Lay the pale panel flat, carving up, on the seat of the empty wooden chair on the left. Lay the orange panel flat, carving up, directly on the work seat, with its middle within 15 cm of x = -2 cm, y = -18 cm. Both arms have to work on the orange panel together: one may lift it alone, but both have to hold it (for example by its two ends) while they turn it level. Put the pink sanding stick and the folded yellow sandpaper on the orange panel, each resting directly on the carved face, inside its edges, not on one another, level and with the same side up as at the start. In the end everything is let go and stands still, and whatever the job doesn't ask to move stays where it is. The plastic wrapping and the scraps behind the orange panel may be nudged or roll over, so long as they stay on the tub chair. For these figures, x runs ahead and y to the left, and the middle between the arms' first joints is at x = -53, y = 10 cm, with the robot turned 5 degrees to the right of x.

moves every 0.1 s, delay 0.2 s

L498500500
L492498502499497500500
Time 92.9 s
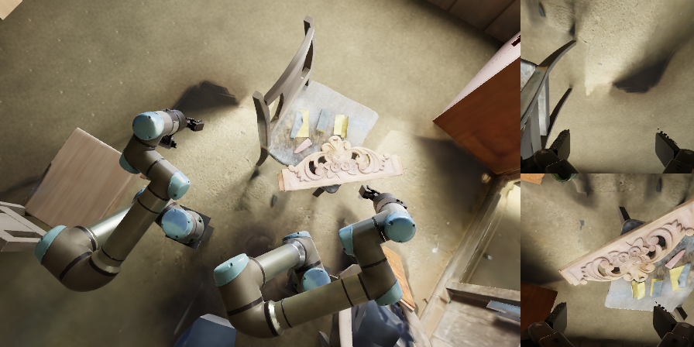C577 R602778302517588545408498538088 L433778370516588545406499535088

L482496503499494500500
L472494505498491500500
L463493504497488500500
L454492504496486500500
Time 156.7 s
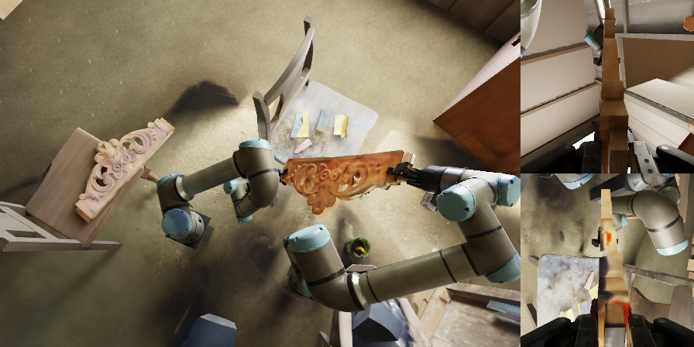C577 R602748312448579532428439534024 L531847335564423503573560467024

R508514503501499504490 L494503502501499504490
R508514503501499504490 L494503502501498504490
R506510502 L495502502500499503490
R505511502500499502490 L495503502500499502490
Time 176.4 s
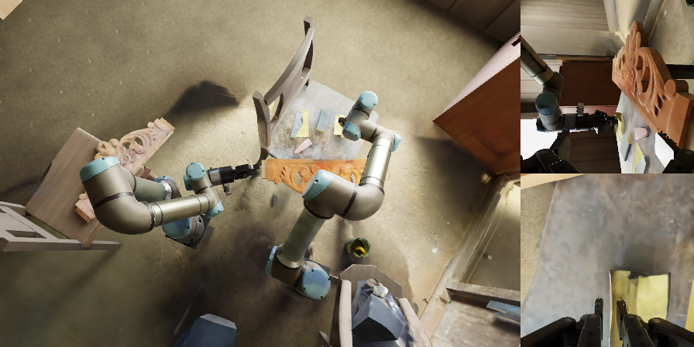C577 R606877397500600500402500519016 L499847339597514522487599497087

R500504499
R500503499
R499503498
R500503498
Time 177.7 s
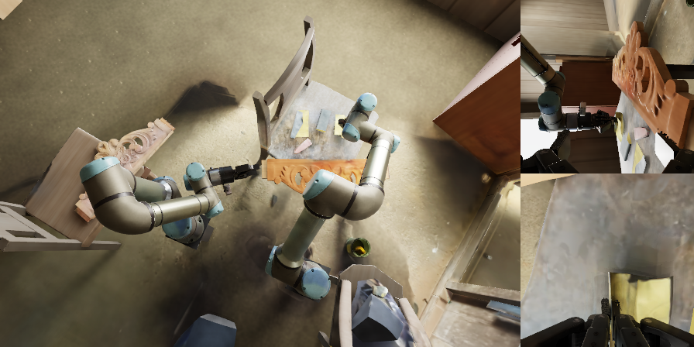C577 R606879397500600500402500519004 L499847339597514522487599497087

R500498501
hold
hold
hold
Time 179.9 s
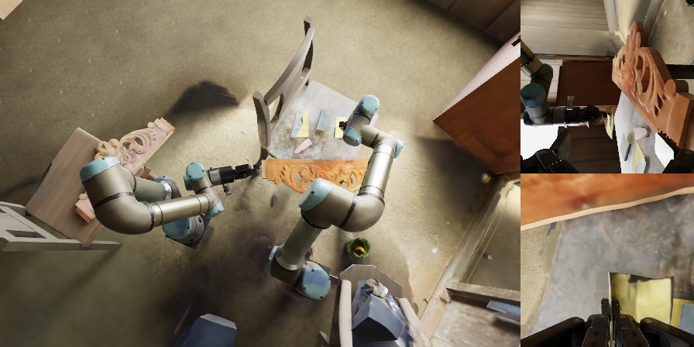C577 R603866384500600500402500519004 L499847339597514522487599497087

R479503427
R476505424
R474507424
R474508430
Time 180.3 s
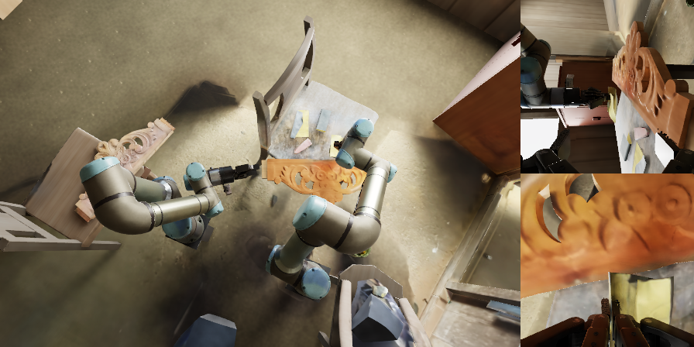C577 R594868358500600500402500519004 L499847339597514522487599497087

R477509439
R481508453
R488505470
R495501488
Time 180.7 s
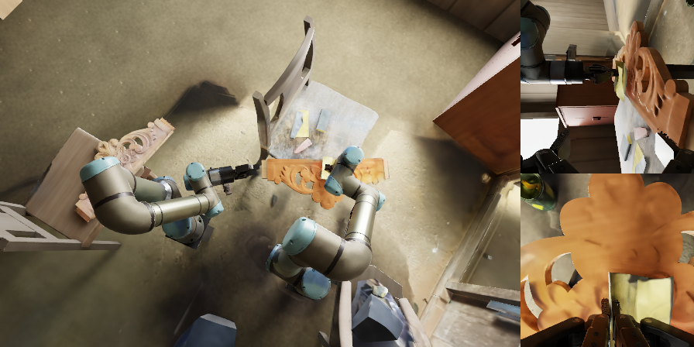C577 R585872335500600500402500519004 L499847339597514522487599497087

R499499498
hold
hold
hold
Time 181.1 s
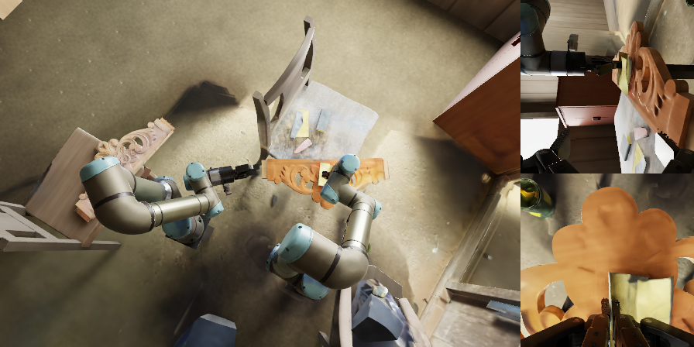C577 R583872332500600500402500519004 L499847339597514522487599497087

R500499501499500500515
R500499501499500500515
R500499500499500500515
hold
hold
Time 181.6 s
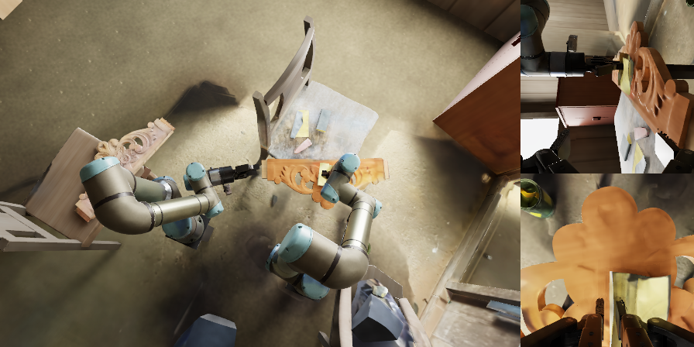C577 R583872332500600500402500519019 L499847339597514522487599497087

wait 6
R500493500
R500486500
R500467500
R500454500
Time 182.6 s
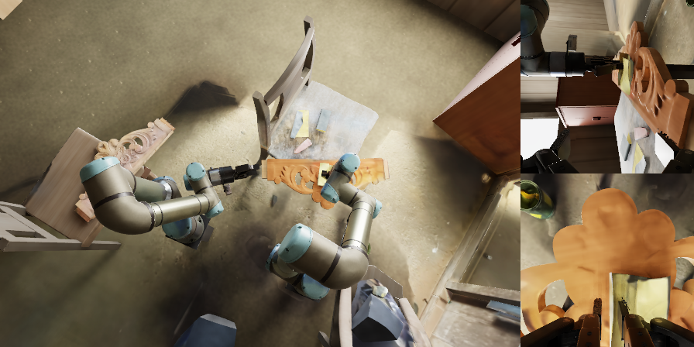C577 R583870332500600499402500519019 L499847339597514522487599497087

R501464500
R501485500
hold
hold
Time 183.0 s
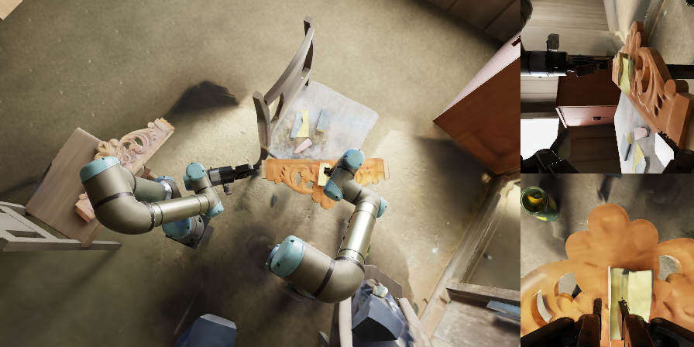C577 R583858332500600499402500519019 L499847339597514522487599497087

hold
R499501502500501500500
R497501509500504500500
R494501518500508500500
R491501528501512500500
R487503535500515500500
R483504542500517500500
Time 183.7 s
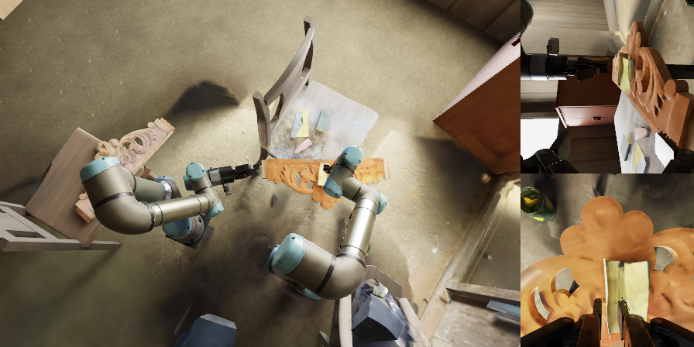C577 R582859337500600500404500528019 L499847339597514522487599497087

R478506547500519500500
R474508548500520500500
R470511549500521500500
R468513547500521500500
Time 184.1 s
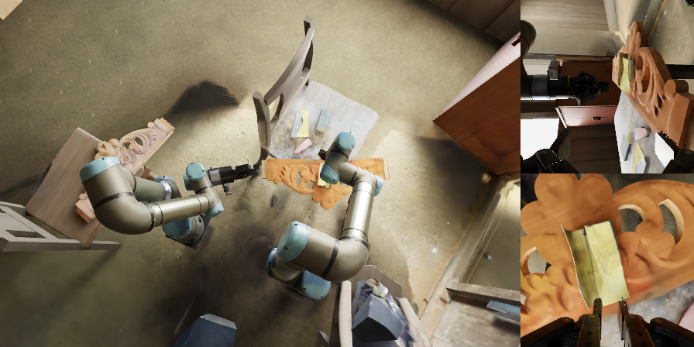C577 R575860354500600500413500549019 L499847339597514522487599497087

R466514545500520500500
R466514540499519500500
R467514535499517501500
R471513528500514500500
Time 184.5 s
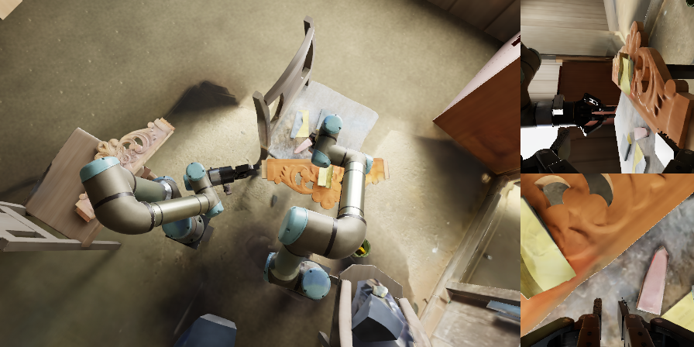C577 R564865371500600500429500570019 L499847339597514522487599497087

R477511521500510500500
R485507513500506500500
R494503506500503500500
R498501501
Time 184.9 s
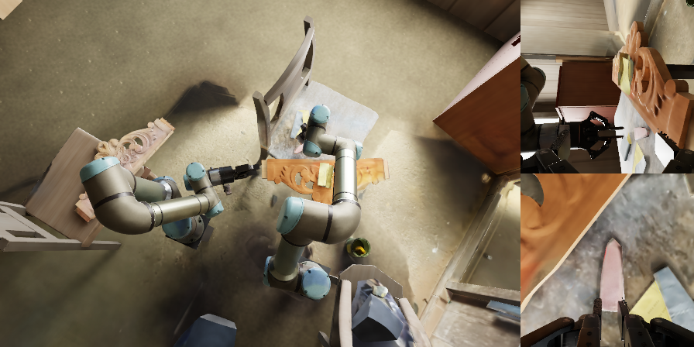C577 R556869380500600500440500580019 L499847339597514522487599497087

hold
hold
hold
R496505497500500501534
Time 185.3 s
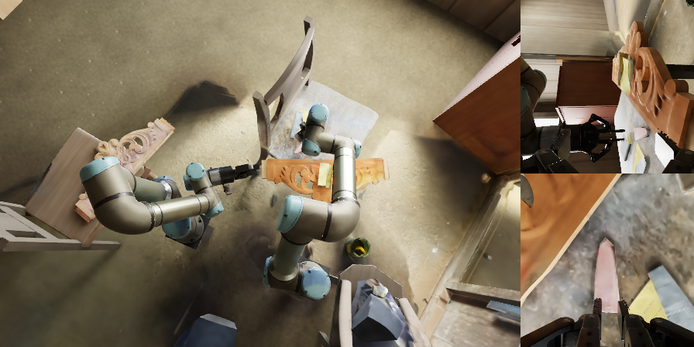C577 R556869380500600500440500580019 L499847339597514522487599497087

R494509494499500501534
R492511493499500501533
R493510494500500500521
R494510495500500500508
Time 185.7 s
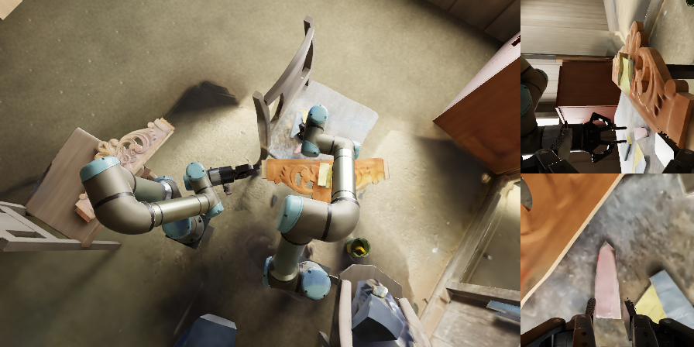C577 R554871379500600499440500580044 L499847339597514522487599497087

R495509495
R496507496
R497507496
R497507498
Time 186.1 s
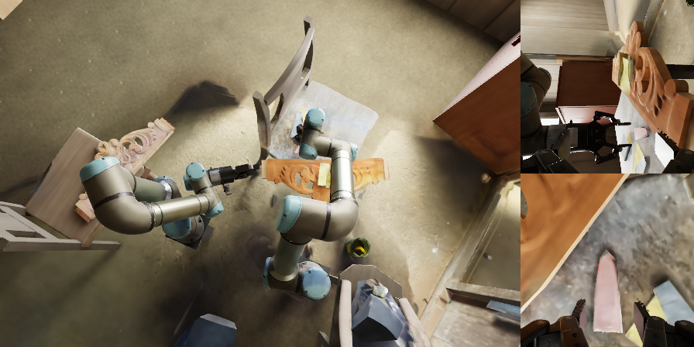C577 R552874377500600500440500580053 L499847339597514522487599497087

R498508498
R498507499
R499506498
R499506499
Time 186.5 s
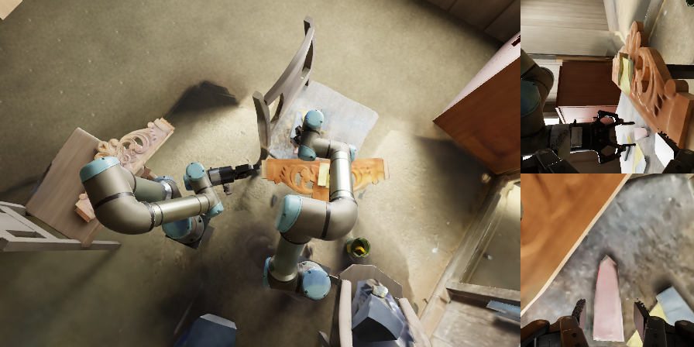C577 R551877376500600500440500580053 L499847339597514522487599497087

R499506498
R499505499
R498504499
R499504499
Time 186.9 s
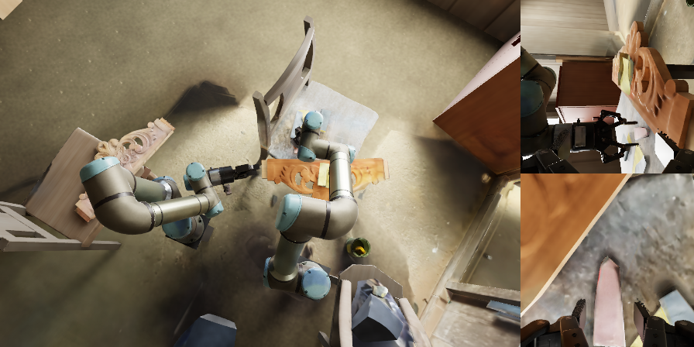C577 R551878376500600500440500580053 L499847339597514522487599497087

R499504499
R499504499
R499503500
R499503499
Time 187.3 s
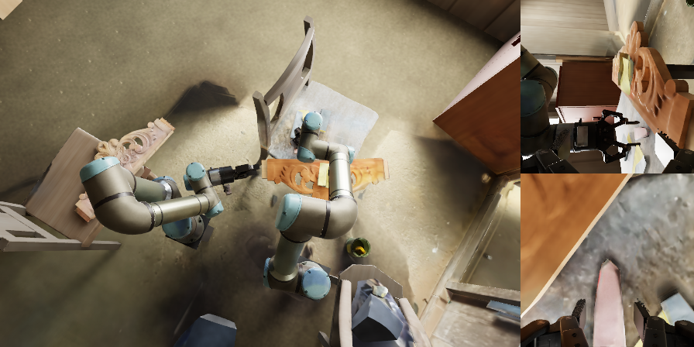C577 R551879376500600500440500580053 L499847339597514522487599497087

R499503499
R499504499
R499504499
R499504499
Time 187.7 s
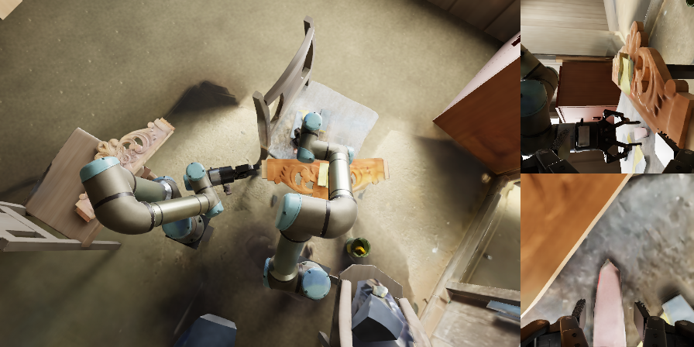C577 R551880376500600500440500580053 L499847339597514522487599497087

R499503499
R499503499
R499502500
R500502500
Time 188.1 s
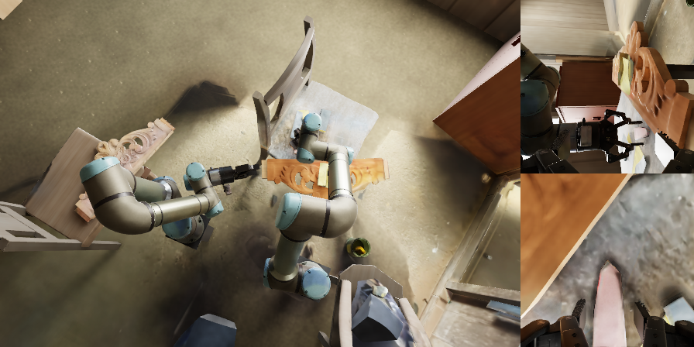C577 R550881375500600500440500580053 L499847339597514522487599497087

hold
hold
hold
R500500500500501500460
R500500500500501500460
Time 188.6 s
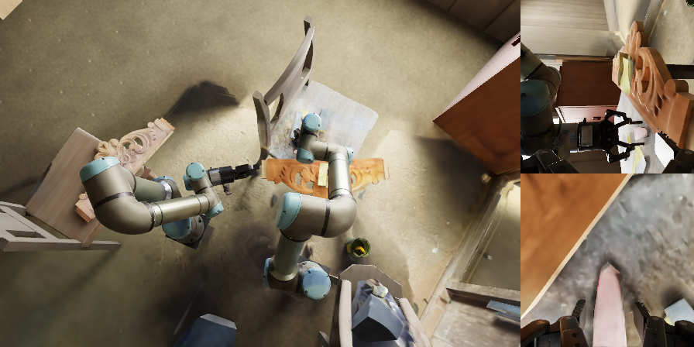C577 R550882375500600499440500580053 L499847339597514522487599497087

R500500500500501500460
R500500500500500500464
R500500500500500500469
R500500500500500500469
